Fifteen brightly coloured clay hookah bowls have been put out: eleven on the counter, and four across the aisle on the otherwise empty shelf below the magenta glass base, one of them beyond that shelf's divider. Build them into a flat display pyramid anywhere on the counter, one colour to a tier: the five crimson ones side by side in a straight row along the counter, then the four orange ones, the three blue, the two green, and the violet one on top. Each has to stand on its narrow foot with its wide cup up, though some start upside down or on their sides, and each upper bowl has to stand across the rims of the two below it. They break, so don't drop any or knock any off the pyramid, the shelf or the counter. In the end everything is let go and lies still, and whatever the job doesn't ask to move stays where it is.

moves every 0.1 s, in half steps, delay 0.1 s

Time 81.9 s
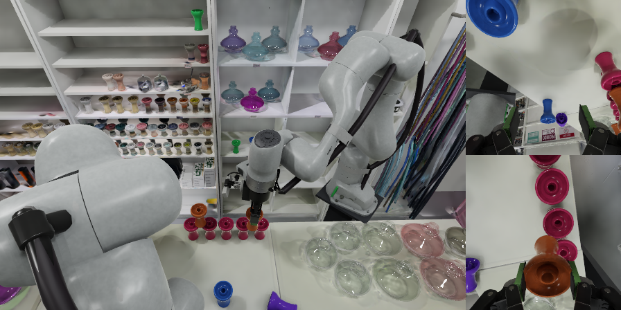C540 R521693389495600503516498599055e612571443 L431693370541588478549499587080e458570299

R504486527493500500490 L433526421505504513500
R504488522493500500490 L433526421507504514500
R504490522493500500490 L433528421507504514500
R503494517493500500490 L433528421507502514500
R503498514493502500490 L435526422507502514500
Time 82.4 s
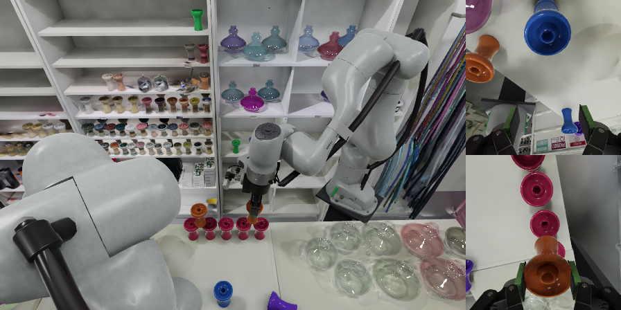C540 R521691395494600504518497598055e616570444 L418698358537591479551499586080e458569297

R501504506491500499490 L435526422507502514500
R500508500491500499490 L436524423507502514500
R499506494491498499490 L456518441504502512500
R496504492493498500490 L462518445504502512500
R494504491492498502490 L467516453504504512500
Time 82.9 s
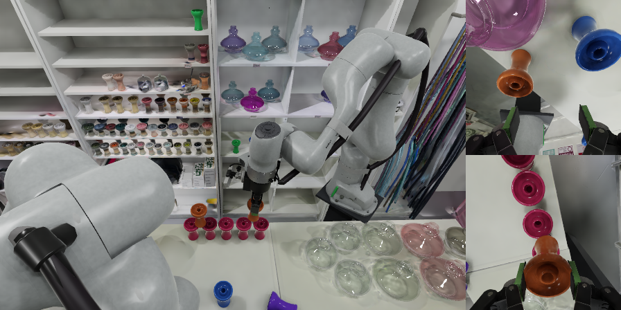C540 R522692397495600504519497598055e617570445 L406702346533593482552499585080e458569295

R492504490492498502490 L468516454504504512500
R492504490492498502490 L478512461503502509500
R492502490492498502490 L480512465503502509500
R491502489492498502490 L484512467503502509500
R491502489492498502490 L484512470503502509500
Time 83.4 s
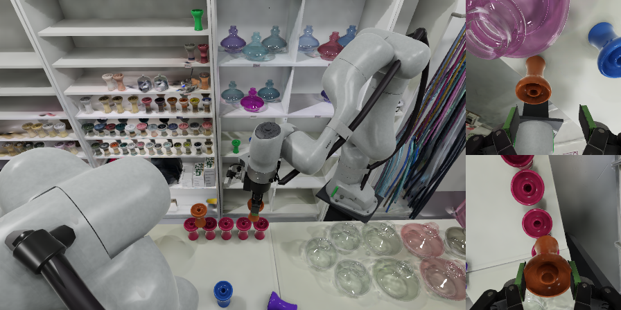C540 R522692397495600504519497598055e617570445 L401705341529594482554499584080e457569295

R494502491492498502490 L487512469503502509500
R496502495 L489510473502500508500
R498502496 L492512476503500507500
L496516478503502507500
L497518479503502507500
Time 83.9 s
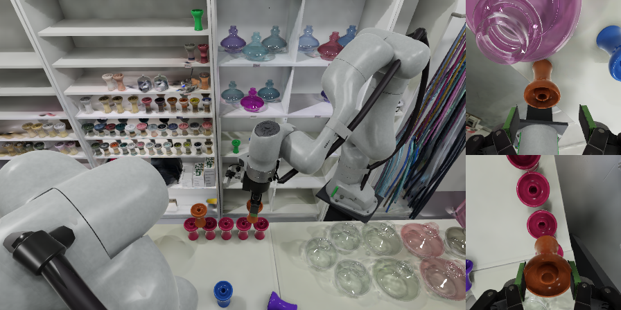C540 R521693396495600500519501598055e617570445 L399706339528595483554499584080e456569294

L499516480503502507500
L500512483501500506500
L498508484
L497506486
L499506487
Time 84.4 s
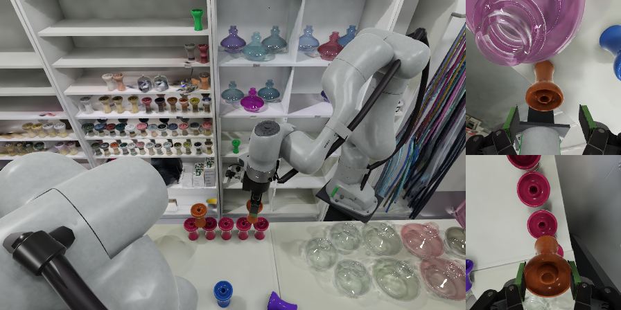C540 R521693396495600500519501598055e617570445 L399708338527595484555499584080e456569294

L499506487
L501504488
L501502491
L502498494
L502494497
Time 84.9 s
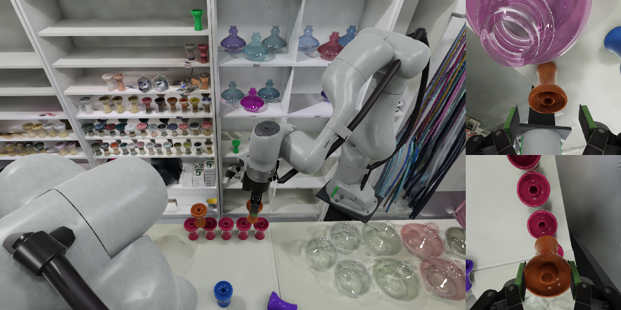C540 R521693396495600500519501598055e617570445 L399709336526595484554499584080e457569294

L501494498
L502496501
hold
hold
hold
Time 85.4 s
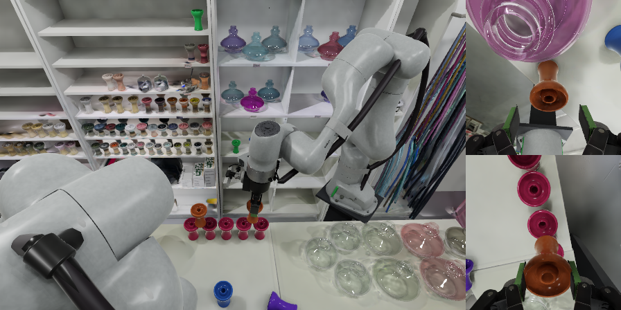C540 R521693396495600500518501598055e617570445 L399708336524596484555500584080e459569294

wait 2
R500506500 L502510501
R498514499 L503518499
R498518499501500498490 L507532497
R497522501 L509542497
R497524501 L508546498
R497520501 L506538502
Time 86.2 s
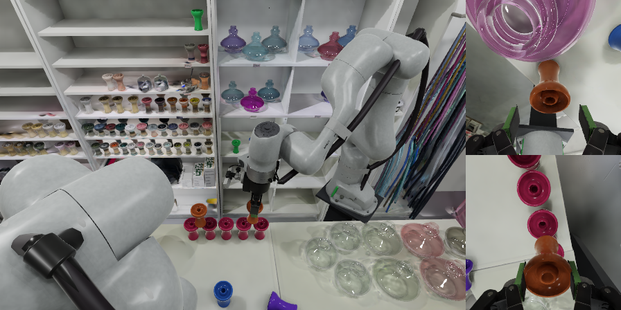C540 R521694396495600500518501598055e616570445 L401711335524596484555500584080e458569294

R497518501 L503536502
R496516502 L499534504
R496516502 L499534504
R496516502 L502534504
R498518503 L502532504
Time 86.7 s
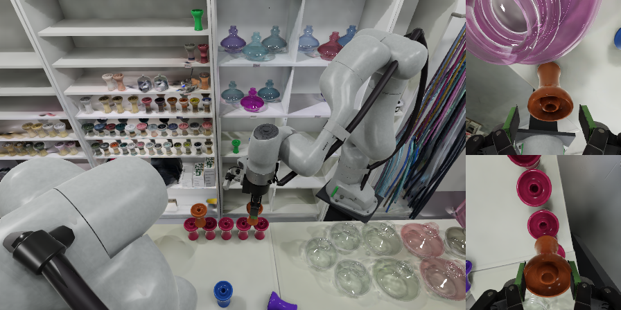C540 R521695395495600500518501598055e615570444 L401715334524596484555500583080e456569294

R498520503 L502528504
R498520503 L499522504
R498520503 L498518506
R498518503 L498516506
R497514505 L497516508
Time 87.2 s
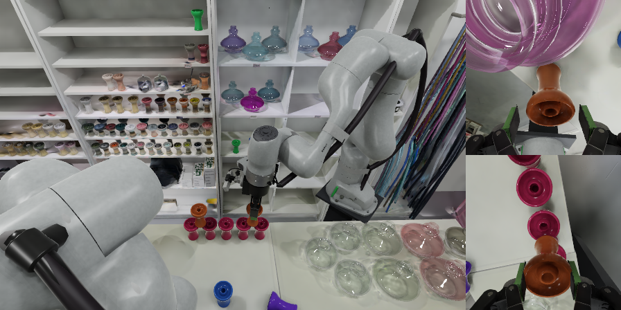C540 R521697395496600499518501598055e614570444 L402717334524596484556500583080e454569295

R497512505 L498514506
R498510506 L498510506
R498510506 L496506507
R498510506 L494500505
R497508505 L494496505
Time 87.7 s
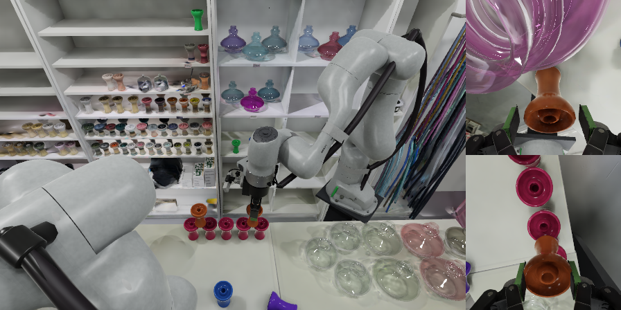C540 R522698395496600499518502598055e613570444 L402719334525595484555500584080e452570296

R497504505 L496496502
R497500505 L500496500
R498498503 L502496497
L502498497
L502498497
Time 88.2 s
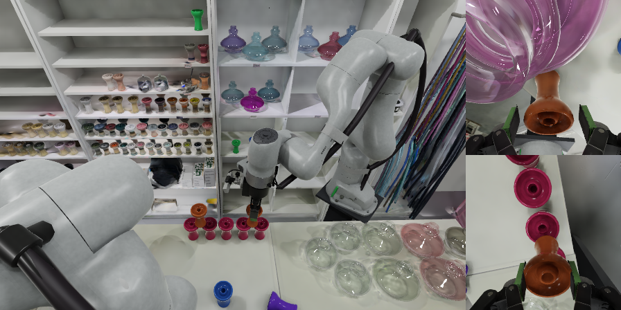C540 R521698396495600500518500598055e613571444 L401719335525596484555500584080e451570296

L502498497
L502498497
L502498497
L502498497
L502498497
hold
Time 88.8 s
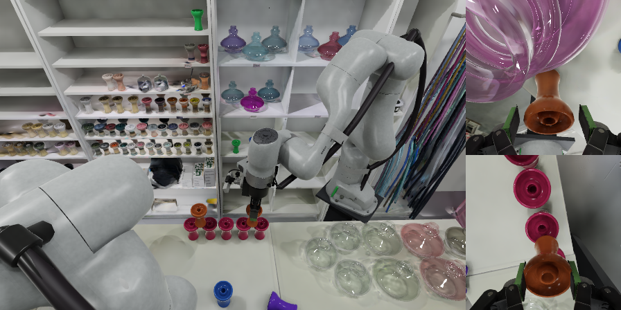C540 R521698396495600501518500598055e613571444 L401719335525595484555500584080e451570296

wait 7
R500498500500500500525 L501496498499500502460
R500498500500500500525 L501496498499500502460
R500498500500500500525 L500496500499500502460
R500498500500500500519 L500496500499500502460
R503490502501500498507 L500496500500500500460
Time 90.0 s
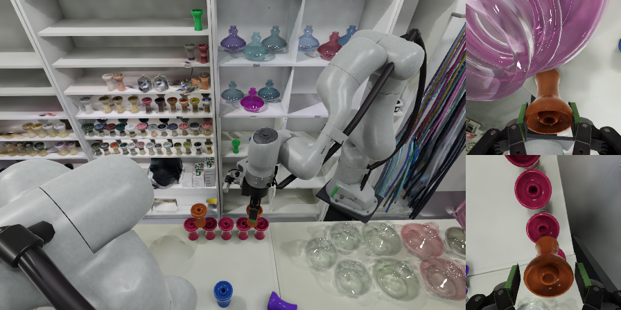C540 R521698396495600500518501598080e613571444 L401719335525595484555500584055e451570296

R505480503 L500496500502500501460
R506466502501502498500 L500484500502500501460
R509454504501506496500 L500470500
R519444511499520494500 L512454511499494497490
R529438515498532492500 L521442522498488496490
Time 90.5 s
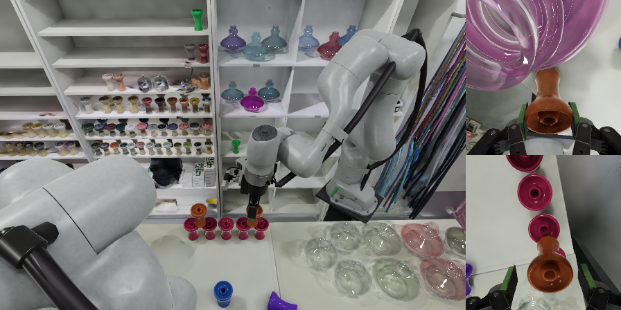C540 R520694396495600501521500598080e615570445 L401716334525595483555501584055e453570295

R541432521497544491500 L541448547498480492490
R551428525495552489500 L555458571499476487490
R560424529492554490500 L569474583498476484490
R565422532491556492500 L574484587498476482490
R570424536491556492500 L580488581501478484490
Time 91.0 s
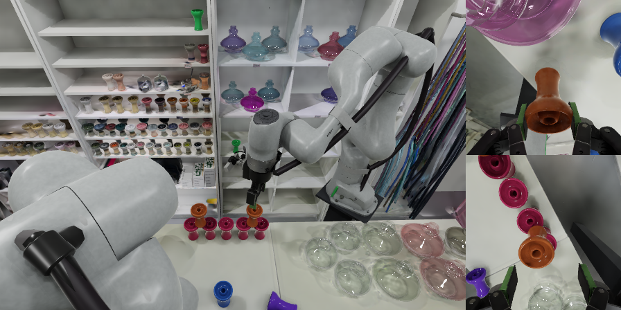C540 R524683400499600502546499589080e624569446 L409709339531593481545503589055e459569295

R574428541490556493500 L584488576503478485490
R578430541490554493500 L588486567503478488490
R580432542489554495500 L590482559506478492490
R579434544489554495500 L593476548505480496490
R579434544488552497500 L596472536506480502490
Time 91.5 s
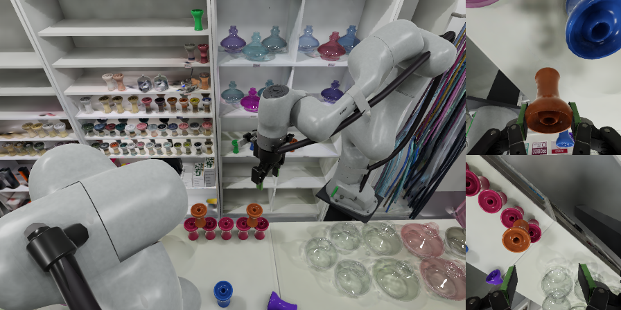C540 R533669408502600501574498567080e640569449 L424707350539591484534502594055e463569295

R581438545488552497500 L599468526507482504490
R579442547486552495500 L599466519507482507490
R581446548485552497500 L598464513508482510490
R580450549483552496500 L596464512509484511490
R580454549482550498500 L597464510510484514490
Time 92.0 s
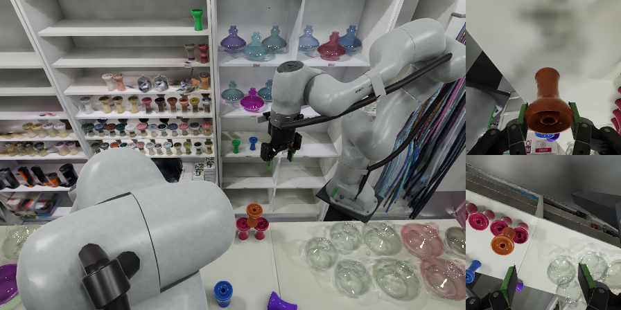C540 R545656419503600498593498536080e659574450 L443703354537592489523502597055e480570286

R579458551481550499500 L595464509510484514490
R579464551480548501500 L597462510510484514490
R581468552478546500500 L595462514510484514490
R579474554477546501500 L595462521511484512490
R578476553477544501500 L593462527509482511490
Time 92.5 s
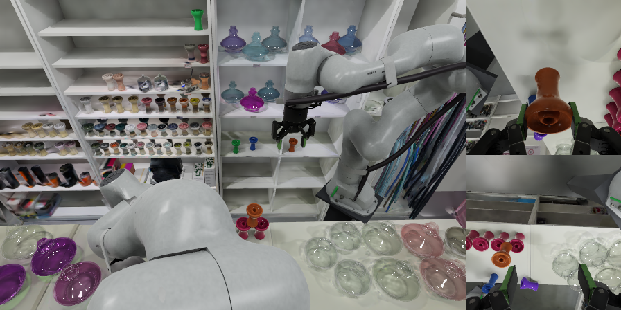C540 R555649431502600493600499508080e673581449 L459698354530595492515503599055e496576273

R575482553478542504500 L593464537510482510490
R574486551478542504500 L592464546510480507490
R572492551477540506500 L590466556509480504490
R571494553478538507500 L588464567509478501490
R568500556477536509500 L580464586508478498490
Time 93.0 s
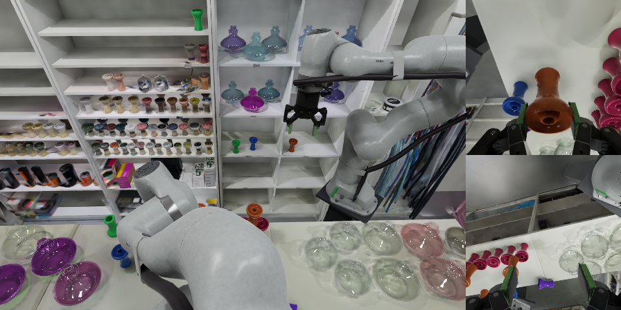C540 R567645447497599485597499476080e687592443 L474693359521598497502502600055e505584260

R568504560480534508500 L574466601509476494490
R564508563482532509500 L568470609508476491490
R564512565484532509500 L557476611508478488490e486468575
R562514566484530509500 L551482614506480485490e473458593
R559516562484528509500 L543486614505480482490
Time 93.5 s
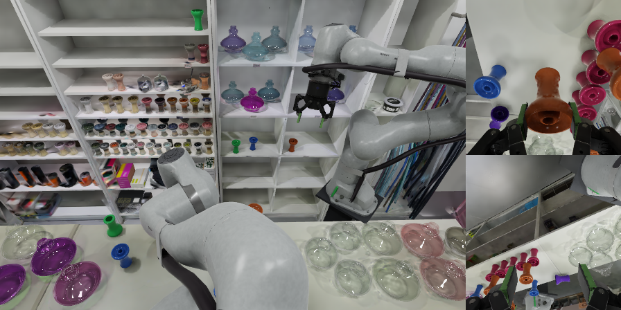C540 R577645460491597479590499456080e693602435 L482689370517598502489500599055e507585262

R557520563485526512500 L541488610505482479490
R555524561485526512500 L540490605505482479490
R552526559487524513500 L540490597506484480490
R550530558485522514500 L539492589506484480490
R549534560487520515500 L538492584508484481490
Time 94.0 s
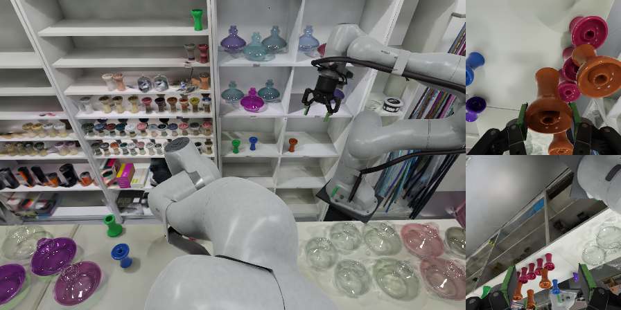C540 R587648475482596477578499437080e694609425 L484689383519598505478499597055e506581273

R544536559487520515500 L537492578508484481490
R539540560489520517500 L533492573507484483490
R533544561492520516500 L532492567507486483490
R528546562493520517500 L531492565507486483490
R523550562493520517500 L530494559508486484490
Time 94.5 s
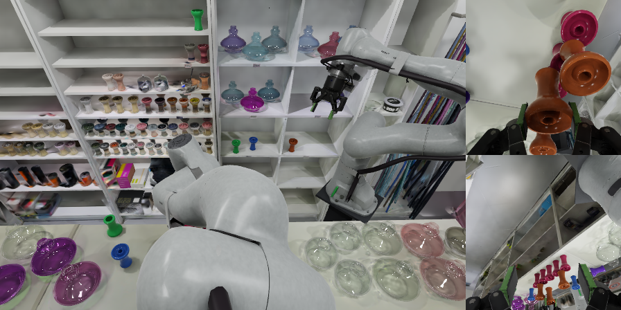C540 R598654491472593476562498422080e691611416 L486691390519598507468499595055e503579279

R521554565493520517500 L529494553508486484490
R520558567493518514500 L530494549508486484490
R519562568493518514500 L528496544508490484490
R519566568491520513500 L526498540508492484490
R517568567492520512500 L525500538507496486490
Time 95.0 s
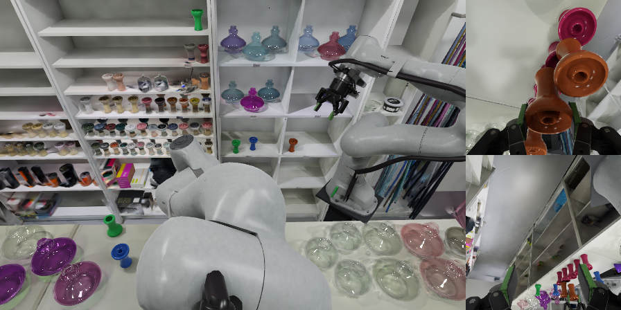C540 R603662502461590480549501413080e688610412 L487692392519598509463499593055e503578282

R517574567492520512500 L524498536507496486490
R517578567493520510500 L522494535507496486490
R517578564493520510500 L522492535507496486490
R515582563493520510500 L522490535507496486490
R516584562493520510500 L522490535507498486490
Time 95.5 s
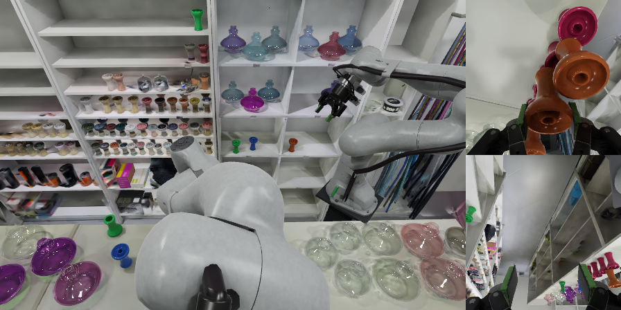C540 R608672516452586485531501405080e684603415 L487693393520598510462499592055e502578283

R516584559496518509500 L521490529505498486490
R516588559496518509500 L519492522503500488490
R514590558497518508500 L513496513501502491490
R508588556497518508500 L505498506
R503590555497518508500
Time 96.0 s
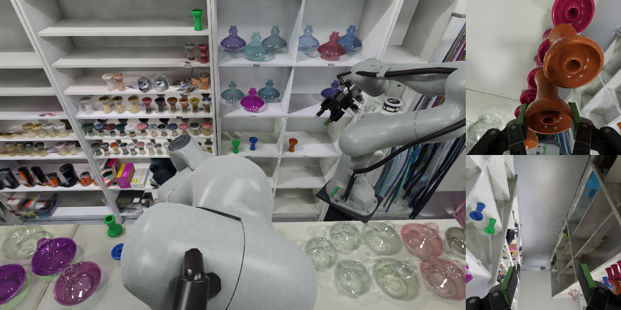C540 R613685528445583493514501401080e682595423 L490692397526596512460499592055e498576285

R501590556497518508500 L497500498
R500590553496518509500 L495498497
R499590555496520509500 L496498495
R502590557496520509500 L496498495
R505588557497520508500 L496498495
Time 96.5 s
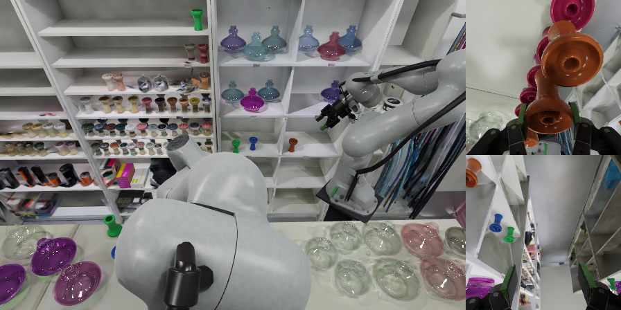C540 R616701540439580503497501400080e683590439 L490692397527596512461499592055e497575286

R505588557497520508500 L496498495
R506590555498520506500 L496498495
R505588554498520506500 L496498495
R505590554498522506500 L496498495
R503590553500522507500 L496500495
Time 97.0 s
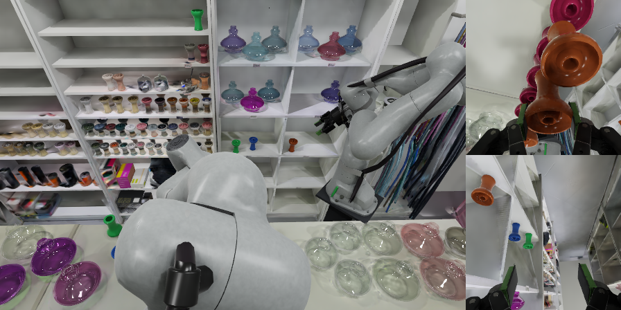C540 R618716551437577512482501402080e687592458 L490692397527595512461499592055e497575286

R501588552500522507500 L499500494
R493586553502522511500 L499500494
R486584556503522514500 L499500494
R481584557503524517500 L499502494
R478586558505524518500 L499502494
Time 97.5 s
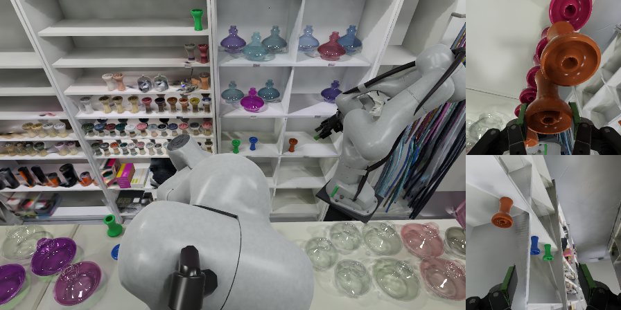C540 R622731560440577521467501405080e692601473 L490692397526596513462498592055e498576285

R478588558505524518500
R475592558505526518500
R475594558506526516500
R474596560504526515500
R471596560505526513500
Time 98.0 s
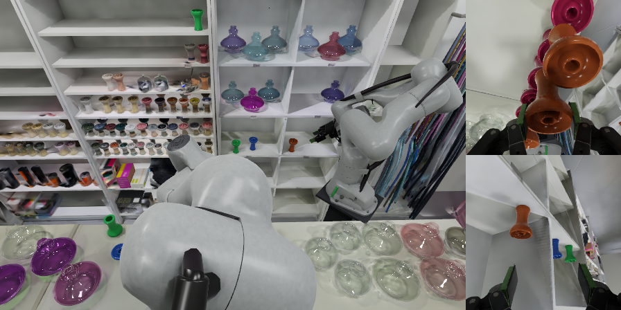C540 R622742570440573532454501411080e698616482 L489692397526596512461498592055e498576285

R468596561504526512500
R465596559505526511500
R467576541503518507500
R465570534501516506500
R465562530502514504500
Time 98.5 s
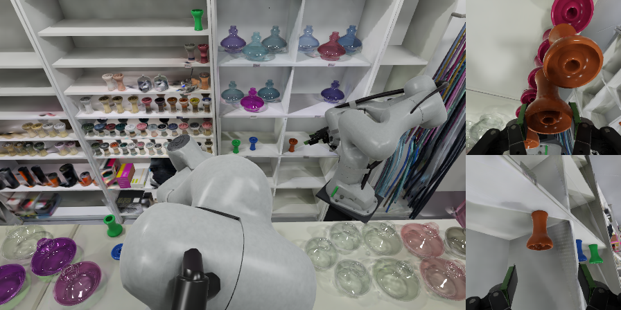C540 R620755581441568544441500419080e702637490 L489692397526596512461499592055e498576285

R469558527501514503500
R473548515500510500500
R471546511500508500500
R471542507500506500500
R472538505
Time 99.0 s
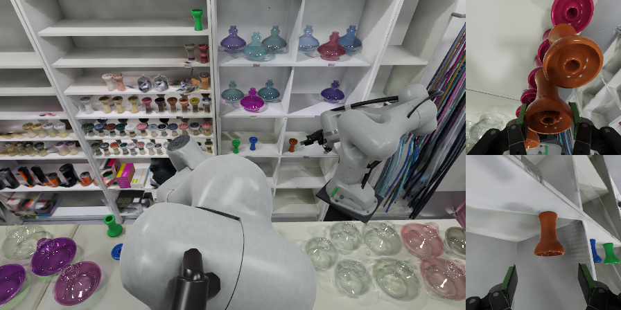C540 R617760588443566550434500425080e701648494 L489692397526596512461499592055e498576285

R472536503498504499500
R475532498
R473530496
R471530497499502497500
R470530499
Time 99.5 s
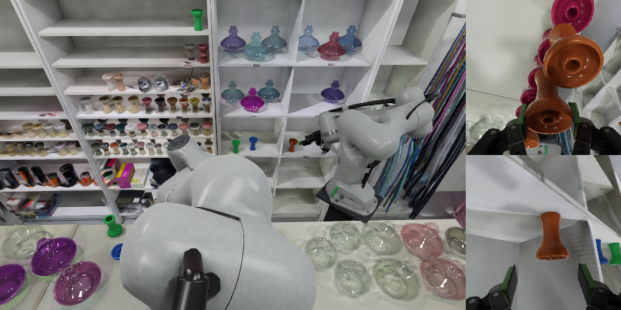C540 R615762590444565551433500426080e700652496 L490692397526596512461499592055e498576285

R471528497
R475526495
R480522491
R482520488
R483520486
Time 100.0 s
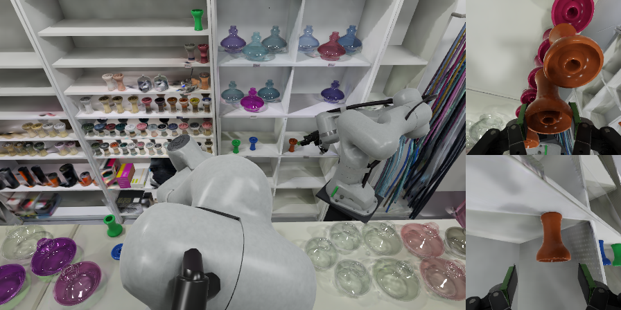C540 R614763592445565552432500427080e699654497 L490692397526596512461499592055e498576285

R481520485
R482516488
R486510493
R492504497
hold
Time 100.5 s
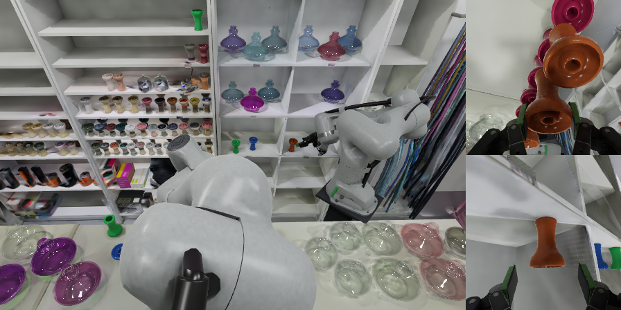C540 R611766590445566551432500427080e698656498 L490692397526596512461499592055e498576285

R503498502
R506496502
R504496501
R503498499
hold
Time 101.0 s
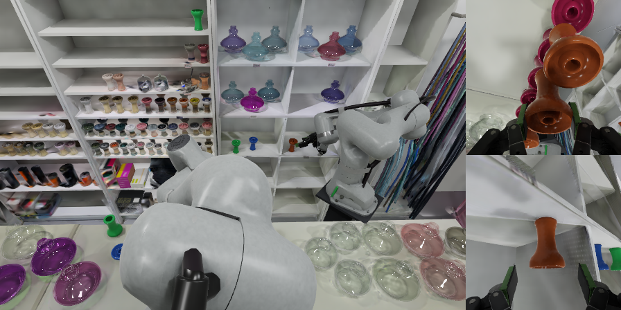C540 R611766590445566551432500427080e698656499 L490692397526596512461499592055e498576285

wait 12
R493500503 L501506503502500501490
R487504508 L501514503
R476508518 L501520503503500502490
R468512526 L499526504
R459518535 L496528502
R459522540 L493528500
R463524537 L488524499
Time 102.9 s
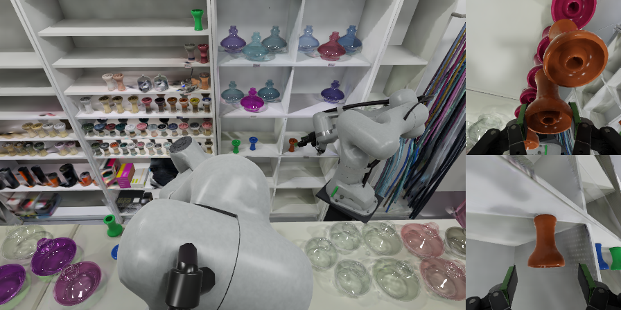C540 R609766592445566551433501426080e697656500 L491693397526596513461498592055e497575286

R469524535 L487522501
R474522531499506502500 L487520501
R478520529498506503500 L487520501
R479518527501506503500 L488518499
R478518526501506503500 L488518499
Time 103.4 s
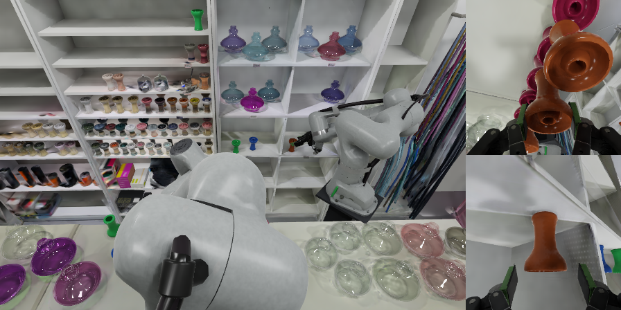C540 R605768595445567550434501425080e693658505 L491695397526596513461498592055e496575287

R476518528501506503500e476524525 L488520499
R479518524e477520523 L486518500
R483516522 L486518500
R487516515 L486516500
R491514513 L486514500
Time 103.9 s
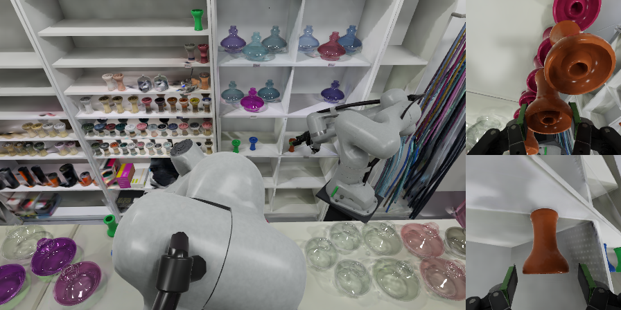C540 R603769597444566550433500426080e691659507 L491696397526596513461498592055e496575288

R494512513 L488514499
R493512510 L488512499
R494508508 L489512498
R496504507 L491508499
R498500503 L496504499
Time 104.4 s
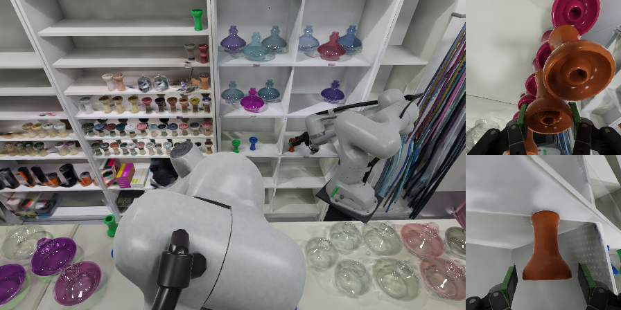C540 R602770599445566551432500427080e690660508 L490698397525596514461497592055e496575288

hold
hold
R503496499
R501496498
hold
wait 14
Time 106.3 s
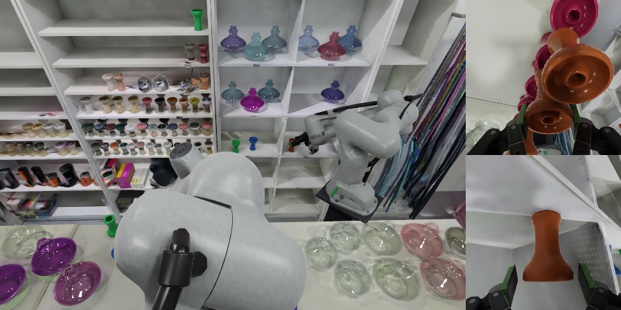C540 R602770599445566552431500427080e690661508 L490698397525596514461497592055e496575289

hold
hold
hold
R502500501498498499460 L500498500502500501525
R502500501498498499460 L500498500502500501525
R502500501498498499460 L500498500502500501525
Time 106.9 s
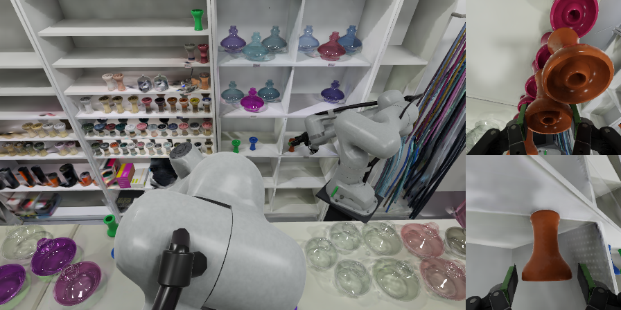C540 R602770599445566552431500427071e690661508 L490698397525596514461497592058e496575289

R503500499498498499460 L497498501502500501518
R501500498498498499460 L492488497500500500506
R501500498498498499460 L489480495
R503492495498500499460 L486464493
R507484493 L485452487
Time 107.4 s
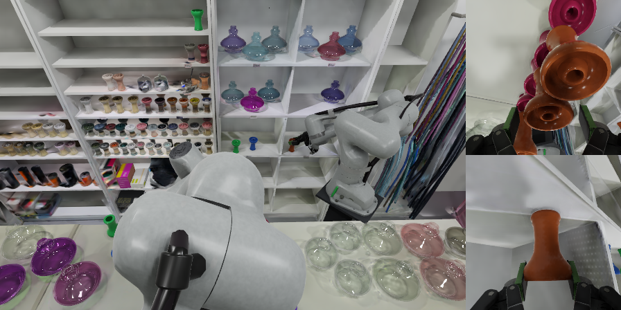C540 R602770599445566552432500427054e690660508 L490696398526595515461496592080e496575287

R525474471498494499490 L478444461499510502500
R543466452497490501490 L472442435499520504500
R549468446497488501490 L470450427500522507500
R553460432500480500490 L468470408500526510500
R551454426500472500490 L469486397499528512500
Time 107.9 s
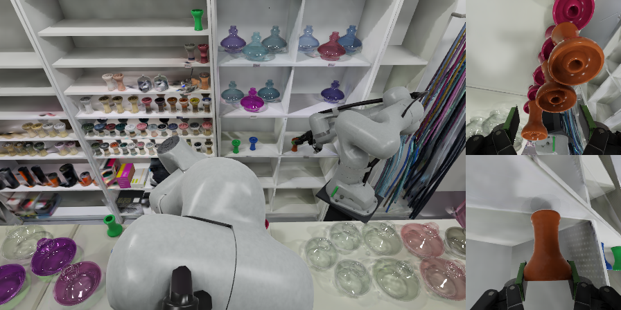C540 R607766595443566549435499424054e694654504 L488688393532594513469497595080e497575281

R541446419503464499490 L471498386499534509500
R537442417503460499490 L472502382498538506500
R533438416502458497490 L473504380498544506500
R529434418502456497490 L474504381497548505500
R524430422504456498490 L477506388498552503500
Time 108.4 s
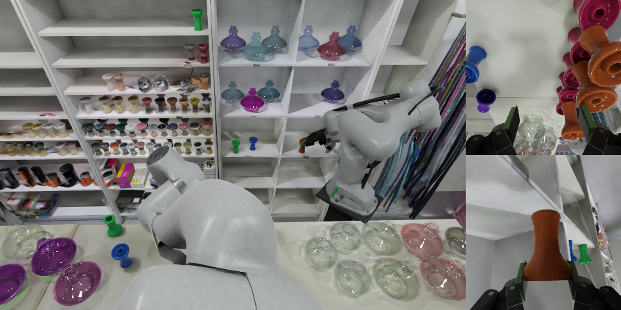C540 R614758581433566534453498412054e702641492 L487689376535594506492496600080e500578269

R520428424504456498490 L481506393496554502500
R519428426504456498490 L484508402496554502500
R518428427506456499490 L489508410494554501500
R517428429507456497490 L492510415496554499500
R517428432507456497490 L495512419494554498500
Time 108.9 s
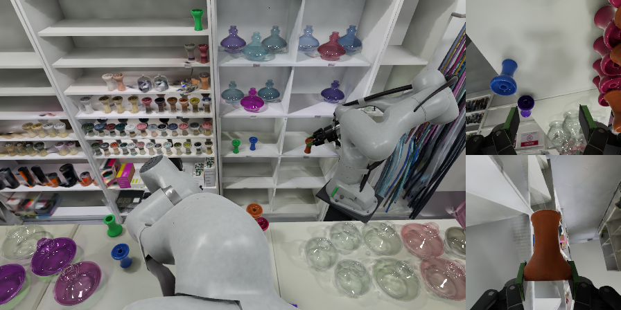C540 R618746565425565513480497402054e703625481 L487691361538592494526496597080e499579263

R516428434507454497490 L496518425492552497500
R515430435507454497490 L498522428491550499500
R515430438508454498490 L501526435489548498500
R515430438508456498490 L502530441488546497500
R514430440508456498490 L503532446486542495500
